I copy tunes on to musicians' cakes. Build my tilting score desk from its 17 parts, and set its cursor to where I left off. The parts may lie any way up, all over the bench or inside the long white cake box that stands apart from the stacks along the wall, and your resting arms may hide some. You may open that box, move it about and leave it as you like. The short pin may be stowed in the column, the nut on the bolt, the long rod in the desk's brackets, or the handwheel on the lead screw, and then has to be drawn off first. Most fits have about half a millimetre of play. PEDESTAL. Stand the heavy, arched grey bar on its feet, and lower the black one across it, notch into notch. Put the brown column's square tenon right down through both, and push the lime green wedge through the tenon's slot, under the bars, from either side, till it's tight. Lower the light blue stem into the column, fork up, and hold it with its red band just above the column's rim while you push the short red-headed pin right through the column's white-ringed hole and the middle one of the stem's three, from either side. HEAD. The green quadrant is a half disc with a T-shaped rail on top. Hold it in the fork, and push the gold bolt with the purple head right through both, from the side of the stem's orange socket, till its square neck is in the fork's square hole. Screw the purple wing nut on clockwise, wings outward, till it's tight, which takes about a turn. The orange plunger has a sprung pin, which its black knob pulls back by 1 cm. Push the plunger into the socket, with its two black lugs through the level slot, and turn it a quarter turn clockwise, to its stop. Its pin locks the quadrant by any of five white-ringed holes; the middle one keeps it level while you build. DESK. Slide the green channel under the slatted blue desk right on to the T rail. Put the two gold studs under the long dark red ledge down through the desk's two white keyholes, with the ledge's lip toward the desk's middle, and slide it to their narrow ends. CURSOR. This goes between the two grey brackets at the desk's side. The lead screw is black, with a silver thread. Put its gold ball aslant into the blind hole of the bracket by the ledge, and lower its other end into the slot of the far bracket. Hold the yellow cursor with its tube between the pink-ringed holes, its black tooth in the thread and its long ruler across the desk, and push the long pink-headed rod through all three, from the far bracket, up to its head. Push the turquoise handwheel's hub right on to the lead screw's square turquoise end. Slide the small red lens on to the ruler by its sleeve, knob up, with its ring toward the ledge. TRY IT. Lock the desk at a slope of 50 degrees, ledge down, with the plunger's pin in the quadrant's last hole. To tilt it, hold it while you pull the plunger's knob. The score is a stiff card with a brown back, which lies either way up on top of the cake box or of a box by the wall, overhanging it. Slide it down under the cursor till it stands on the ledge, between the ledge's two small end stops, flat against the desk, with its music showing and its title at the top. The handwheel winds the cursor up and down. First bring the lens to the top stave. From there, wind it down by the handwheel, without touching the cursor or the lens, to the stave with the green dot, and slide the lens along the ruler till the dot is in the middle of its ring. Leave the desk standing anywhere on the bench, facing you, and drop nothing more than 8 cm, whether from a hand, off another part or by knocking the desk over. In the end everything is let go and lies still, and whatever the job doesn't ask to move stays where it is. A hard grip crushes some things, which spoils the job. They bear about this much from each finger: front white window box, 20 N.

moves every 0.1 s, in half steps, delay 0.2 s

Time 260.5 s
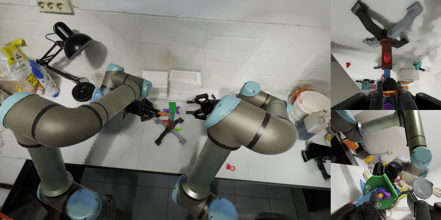C556 R529698390400499496499414551053 L496711388585552504496499600022

L504500500
L506500500
L506500500
L504500500
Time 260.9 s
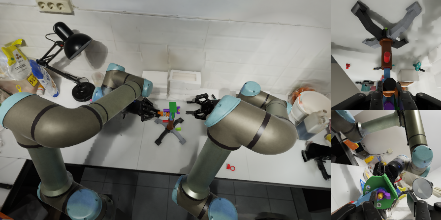C556 R529698390400499496499414551053 L497711388585553504496499600022

L504500500
L506500500
L508500500
L506500500
